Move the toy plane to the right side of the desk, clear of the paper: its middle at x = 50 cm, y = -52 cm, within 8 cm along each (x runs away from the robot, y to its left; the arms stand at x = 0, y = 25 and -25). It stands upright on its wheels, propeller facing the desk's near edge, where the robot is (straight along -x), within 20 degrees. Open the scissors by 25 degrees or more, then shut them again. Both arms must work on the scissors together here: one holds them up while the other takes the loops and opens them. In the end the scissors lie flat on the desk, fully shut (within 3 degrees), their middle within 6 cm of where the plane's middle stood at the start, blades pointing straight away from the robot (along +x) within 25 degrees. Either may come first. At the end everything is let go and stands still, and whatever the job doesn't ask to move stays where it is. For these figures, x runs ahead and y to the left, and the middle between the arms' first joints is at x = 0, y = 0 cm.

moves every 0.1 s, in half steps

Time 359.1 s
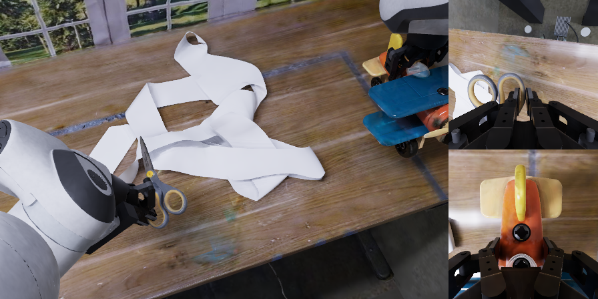C557 R598674408503600501595497531053e583560301 L466679329538591515419541458009e466552228

R522584543500496506490 L520486476
R514586535500498506490 L520486476
R508574531500500506490 L517486479
R504558529502500507490 L511486483
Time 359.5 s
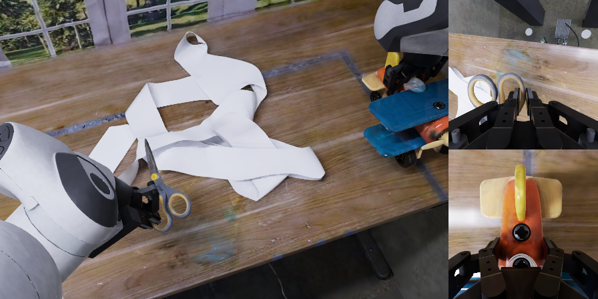C557 R602690411504600499594497533053e582565311 L469678327539591514419541459009e466552225

R500536528502500507490 L504490491
R498518527502500507490 L499494497
R495500524501500509490 L496500500
R493490523503500510490 L497502503
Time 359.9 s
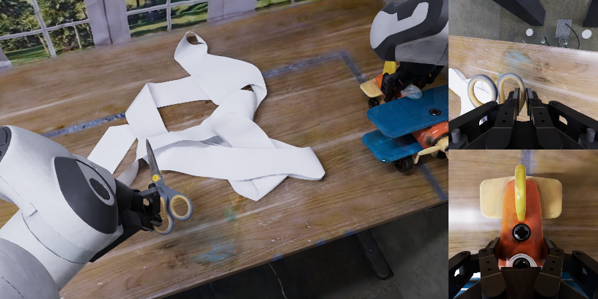C557 R603695411504600499594497533053e582568315 L469677325540591515419542460009e467552222

R494486521503500510490 L496504505
R495486519503500508490 L496504505
R493488519502502507490 L496504505
R493488519502502507490 L496504505
R493488519502502507490 L496504505
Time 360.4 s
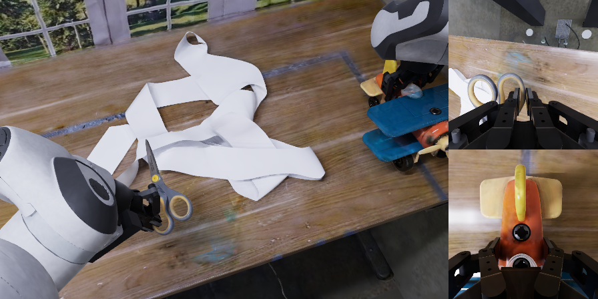C557 R603695412503600499594497533053e582568315 L469677325540591515419542459009e467552222

R493488519502502507490 L498504506
R494488517502502507490 L498504506
R492488516502502507490 L500504504
R494490515502500507490 L500504504
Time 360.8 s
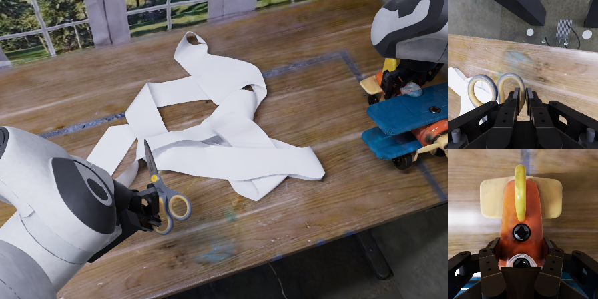C557 R603695413503600500594497533053e582568315 L469677325540591515419542459009e467552222

R494492510500500506490 L500504504
R495494509500500506490 L499504504
R495494509 L498504506
R495494509 L498504506
R496494509 L498504506
R496494509 L498504506
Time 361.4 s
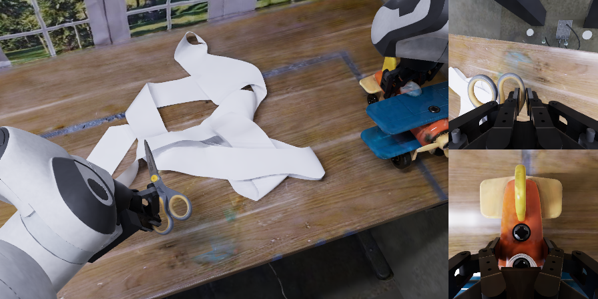C557 R602694413502600500594498533053e583568315 L469677325540591515419542458009e467552222

R497494507 L498504506
R498496506 L498504506
R496496505 L498504506
R496496505 L498504506
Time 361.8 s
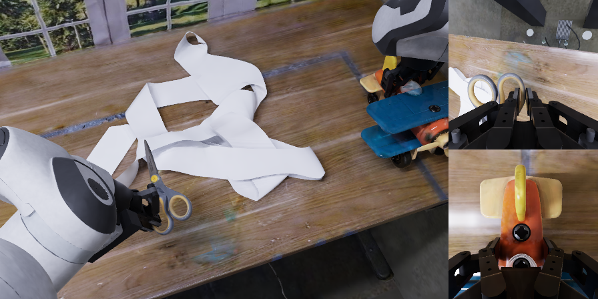C557 R602694413502600501594498533053e583568315 L469677325540591515419542458009e466552223

R496496505 L498502506
R499498504
hold
hold
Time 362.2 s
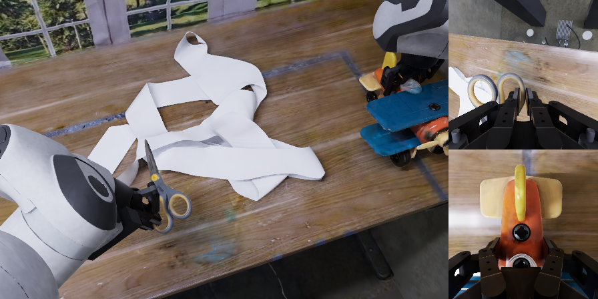C557 R602693414500600500594500533053e583568315 L469677326540591514420542458009e466552224

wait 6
R500500500
R500504500
R500510500
R500518500
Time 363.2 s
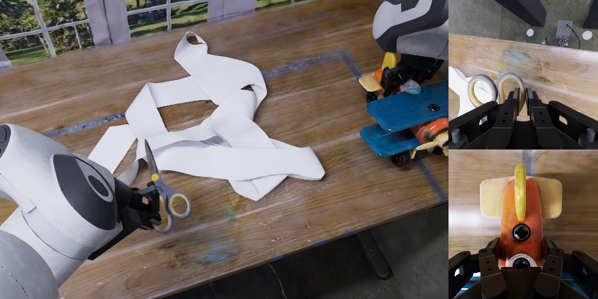C557 R602694414500600500594500533053e583569316 L469677326540591514420542458009e466552224

R500522500
R501526503
R500522504
R502516507
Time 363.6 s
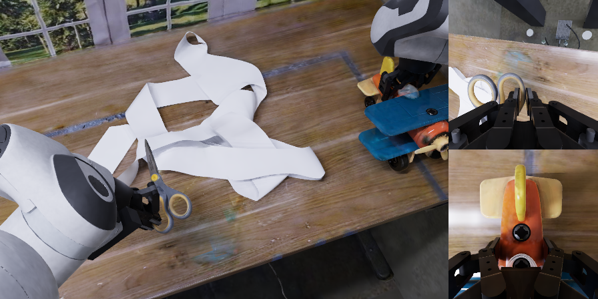C557 R602697413500600498594501533053e583570317 L469677326540591514419542458009e466552224

R502510507
R502504507
R502502505
R502502505
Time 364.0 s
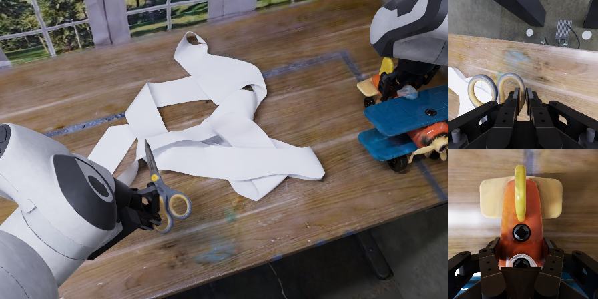C557 R602698413500600499594501533053e583570318 L469677326540591514419542458009e466552224

R502502505503500499531
R501502503503500499531
R501504503503500499531
R501504503503500499524
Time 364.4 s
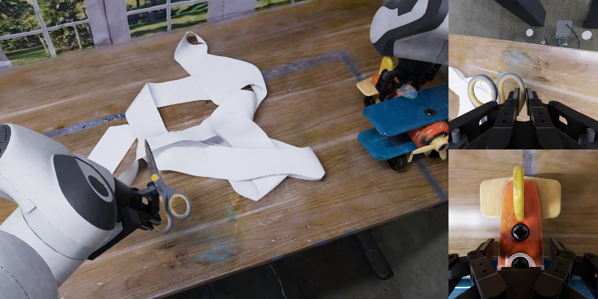C557 R602697414500600499594500533078e583570318 L469677326540591514419542458009e466552224

R501506498503500499513
R500508496
R500508496
R500508496
R500508496
R500508496
R500508496
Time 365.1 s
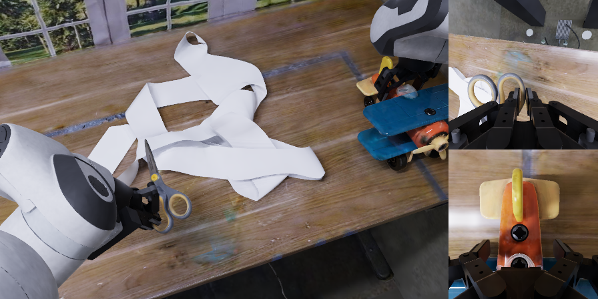C557 R602697415500600500594500533084e583570318 L469677326540591514419542458009e466552224

R500510494
R498500493
R499490491
R500460494
R500432494
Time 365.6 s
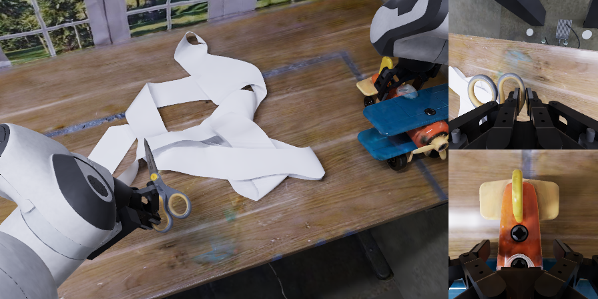C557 R602697415500600501594500533084e583570317 L469677326540591514419542458009e466552224

R499388491
R497356486
R484348470494500504500
R472354455493500508500
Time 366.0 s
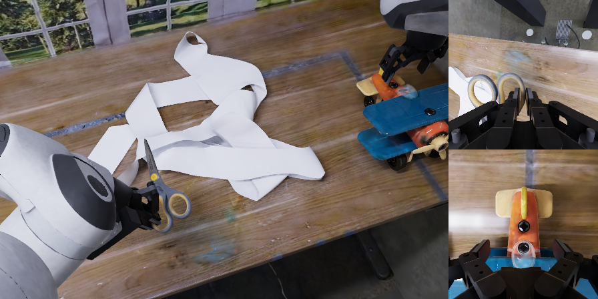C557 R600682416498600501594502534084e584565311 L469677326540591514419542458009e466552224

R443386431488502515500
R418418413485502522500
R383452393483502534460
R363476377481500540460
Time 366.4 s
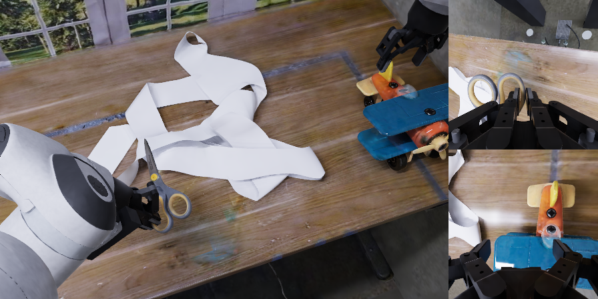C557 R588666407484599495593517533076e584559300 L469677326540591514419542458009e466552224

R353488363479498543460
R353490358479498543472
R354488356479498543486
R354484356481498544500
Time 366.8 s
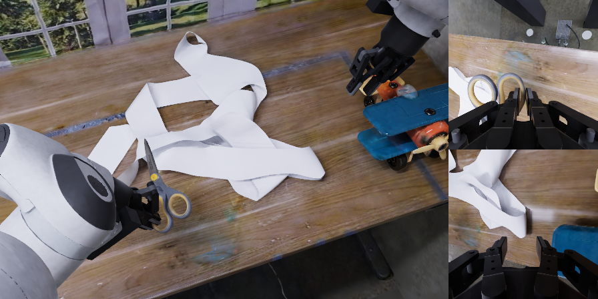C557 R568666392464592486587539531040e583557293 L469677326540591514419542458009e466552224

R354482354481498544500
R356482355481498544500
R356482355481498544500
R358484356481498544500
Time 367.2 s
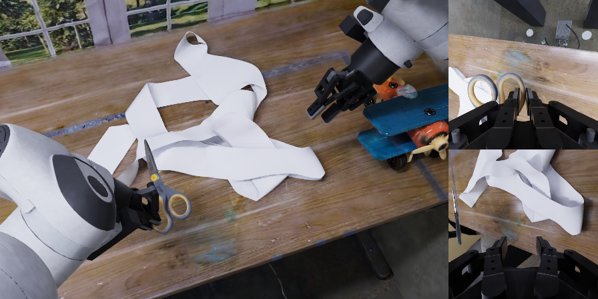C557 R542664373441577476572564526040e582554285 L469677326540591514419542458009e466552224

R357484358481498544500
R357484358481496544500
R361486361482496542500
R364488364482496540500
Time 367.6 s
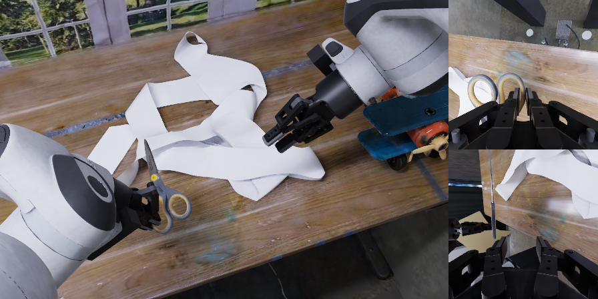C557 R522663358427561470557579521040e581553281 L469677326540591514419542458009e466552224

R371496373485498535500
R378502383487498529500
R392514401490498520500
R406522417493498512500
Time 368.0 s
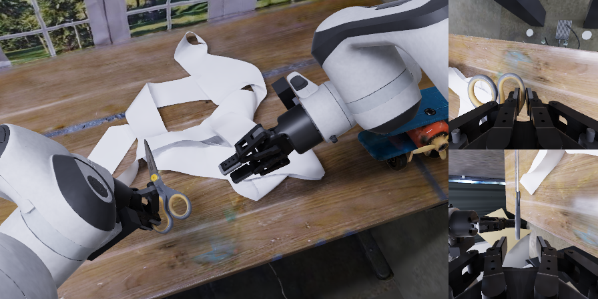C557 R500663341417544465541590515040e578553280 L469677326540591514419542458009e466552224

R421530438496498505500
R429536449
R442538461
R449540465
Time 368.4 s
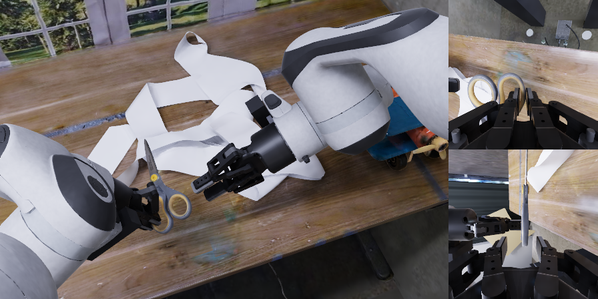C557 R490666335416542465540591515040e575554280 L469677326540591514419542458009e466552224

R459536472
R466532476
R475526482
R482520487
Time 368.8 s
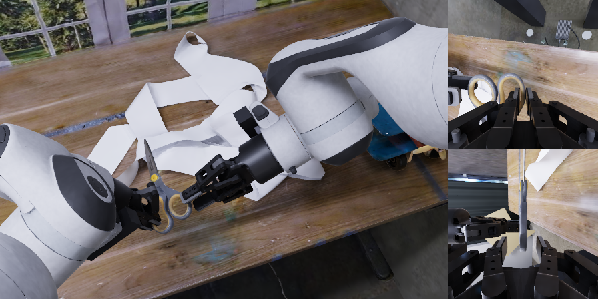C557 R485670332416542465540591515040e573554282 L469677326540591514419542458009e466552224

R486514491
R490510494
R491510495
R491510495
R491510495
R491510495
R491510495
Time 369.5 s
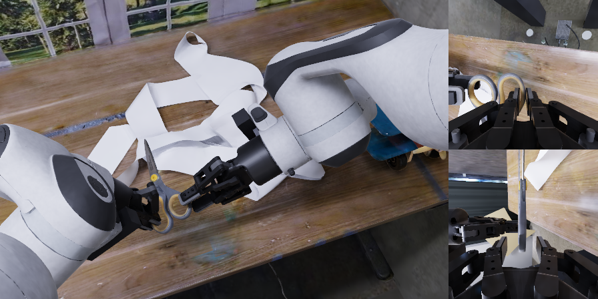C557 R485670332417542465540591514040e573554283 L469677326540591514419542458009e466552224

R491508495
R493506497
R496504499
hold
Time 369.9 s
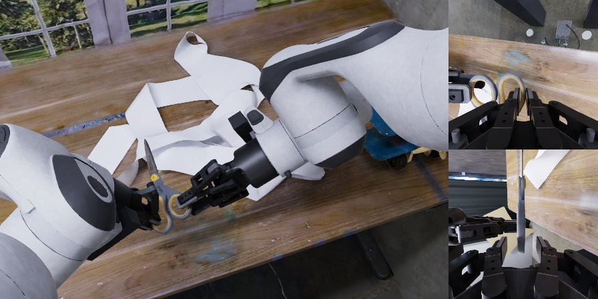C557 R484671331417542464540591514040e572555284 L469677326540591514419542458009e466552224

hold
hold
hold
R501498503500500500460
R501498503500500500460
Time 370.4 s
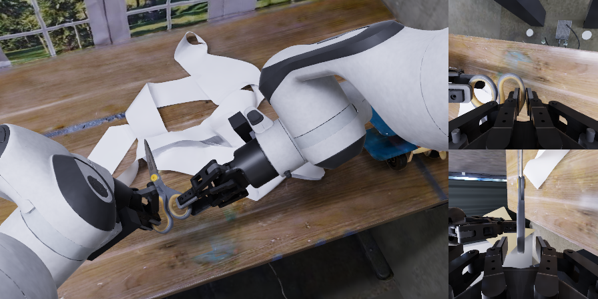C557 R484671331417542464540591514039e572555284 L469677326540591514419542458009e466552224

R501498503500500500461
R502500501500500500476
R502500501500500500490
R502500501500500500490
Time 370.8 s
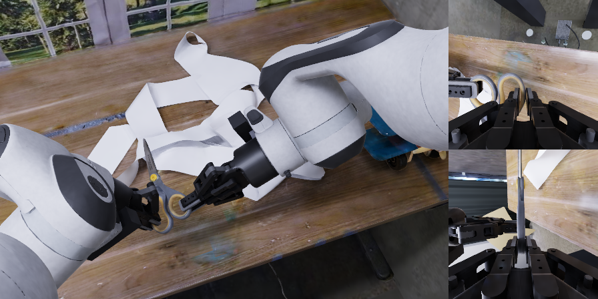C557 R484671331417542464540591514010e572555284 L469677326540591514419542458009e466552224

R502500501500500500490
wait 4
R505498504498496499490
R508496507494490498490
R510494512491482496490
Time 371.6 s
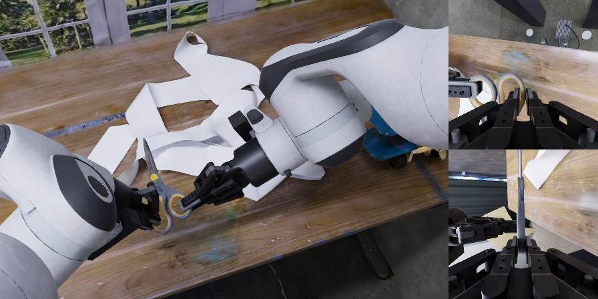C557 R484671331417542463540591514010e572555285 L469677326540591514419542458009e466552223

R515492516487474495490
R516490521485466494490
R518490526481462493490
R517490528479458492490
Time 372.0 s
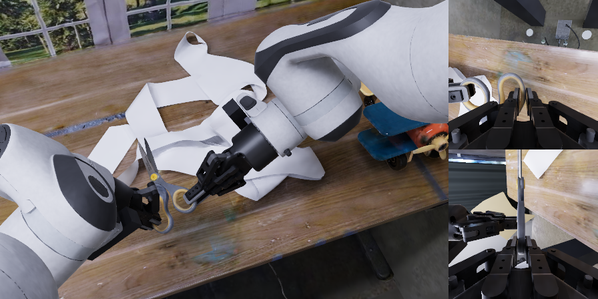C557 R486670334423542451540590515010e570557290 L469677326540591514419542459009e466552223

R516490530479456492490
R514490531479456492490
R513492528481460493490
R510494523483466494490
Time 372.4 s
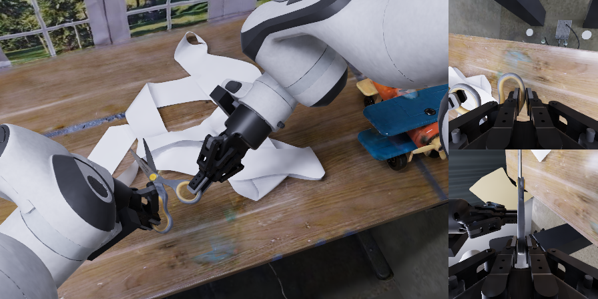C557 R487668338436539434539591515010e567562301 L469677326540591514419542458009e466552223

R509494521486470492490
R510494519486472492490
R511492517488476491490 L504500501
R511492517488476491490 L504498501
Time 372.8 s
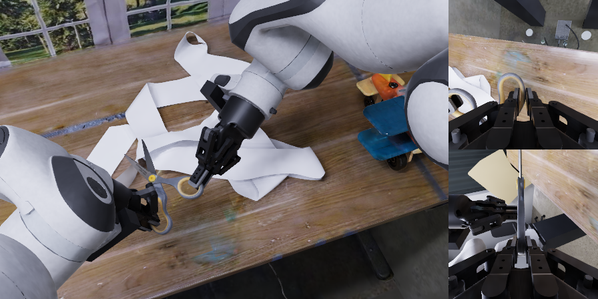C557 R488668340445535424538591515010e564567309 L468677326540591514420542458009e466552223

R509492516490478492490 L504498501
R508492512492482493490 L504498501
R508494507494488493490 L504498501
R507494505496492494490 L504498501
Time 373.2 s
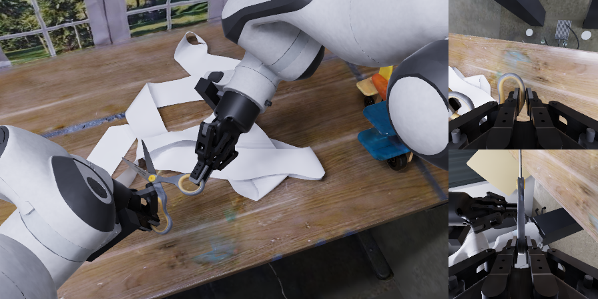C557 R488668342451533419538592514010e562570314 L468677326540591514420542458009e466552223

R508494501498494493490 L504498501
R508494501498496493490 L504498501
R508492501498496493490 L504498501
R508492501498496493490 L504498501
R508492501498496493490 L504498501
R508492501498496493490 L504498501
R508492501498496493490 L504498501
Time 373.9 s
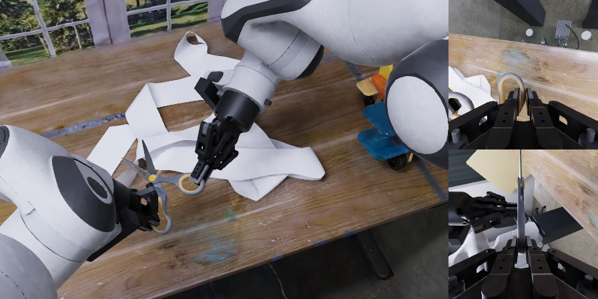C557 R488668343452533419538591514010e562571314 L468677326540591514419542458009e466552223

R506494500498496493490 L504498501
R504494500
R501496498
hold
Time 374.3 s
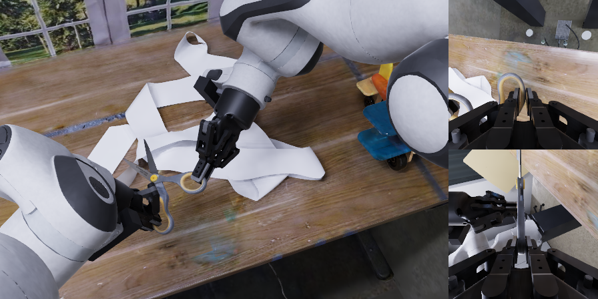C557 R489667343454534418540591515010e562571314 L469677326540591514419542458009e466552223

hold
hold
hold
hold
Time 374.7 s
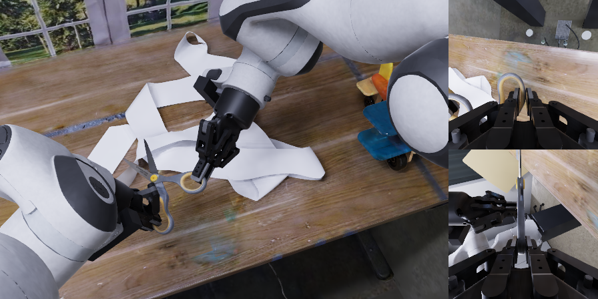C557 R489667343454534418540590515010e562571314 L469677326540591514419542458009e466552223

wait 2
R501500492501506503490
R501502487503512503490
R497504480509522505490
R496506473513530505490
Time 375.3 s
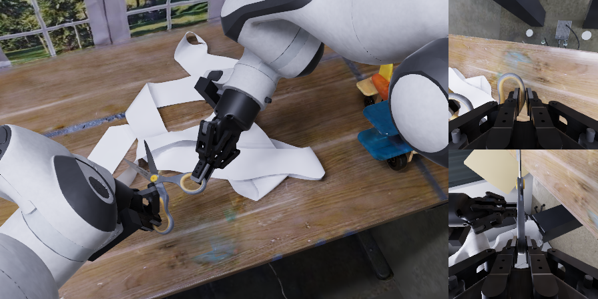C557 R489668342452533419540591513010e563570313 L469677326540591514419542458009e466552223

R495506464519540507490
R494506459525546507490
R494506455529552509490
R492506454531554508490 L504500501
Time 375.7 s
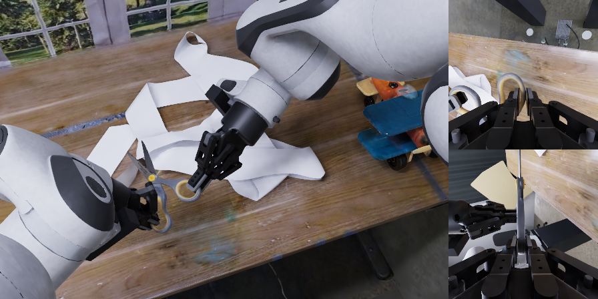C557 R487669339437536432540591511010e566564305 L468677326540591515420542458009e466552223

R492508454531554508490 L504500500
R491510456530552505490 L505502498
R490510460528548504490 L506504496
R491510462526544504490 L506504496
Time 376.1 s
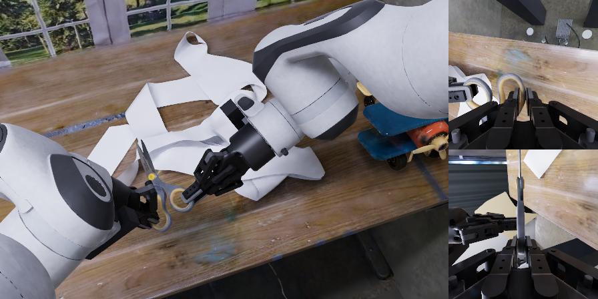C557 R485670334423539450540591511010e570558293 L468677326540591515420542458009e466552223

R495508468525536503490 L506504496
R497506473523530502490 L506504496
R501504481516520502490 L506504496
R503502486515514501490 L508504497
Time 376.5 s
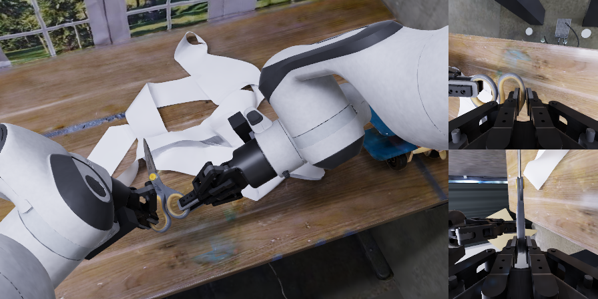C557 R483671331416541464540591511010e571555284 L468677326539591515419542459009e466552223

R502502488513508501490 L508504497
R502502490511506500490 L508504497
R502504490511506500520 L508504497
R502502490511506500520 L508504497
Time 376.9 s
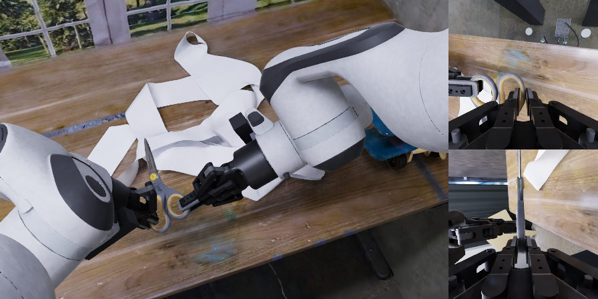C557 R483671331416541466540591511015e572555284 L468677326539591514419542459009e466552223

R502502490511506500520 L508502497
R504502491510506502511
R508500495510506502500 L493502502
R511500498510506502500 L486500503
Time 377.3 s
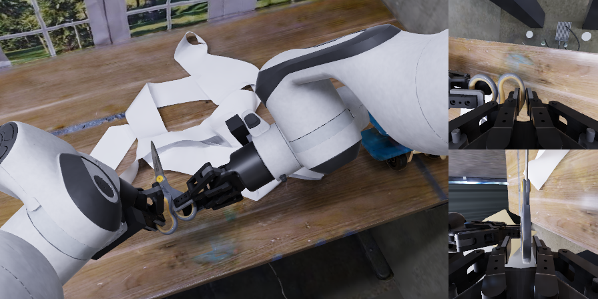C557 R482671330416542466540591511030e571555283 L471677326540591513419541459009e467552223

R513500499510506502500 L484500502
R513500499510506502500 L484500502
R513500499510506502500 L484500502
R513500499510506502500 L484500502
R513500499510506502500 L484500502
R523494500508506501500 L486500503
R532486501506504500500 L489502502
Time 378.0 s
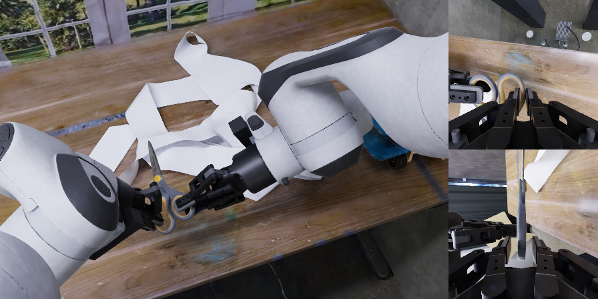C557 R483672331415542468540591513030e572554282 L470677326540591513419542458009e466552223

R557468513 L491502501
R578452526 L493502502
R603432539 L496508500501500503491
R620416550 L496514500500500506491
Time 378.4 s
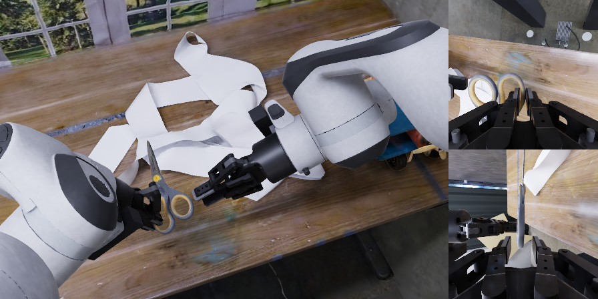C557 R490669334415543470540590515030e575553279 L470677326540591513419542458009e466552223

R614410554 L496530500497500514491
R604412553 L496548499493500523491
R572430541 L500576496489502534491
R549448529495498496500 L502598494485504544491
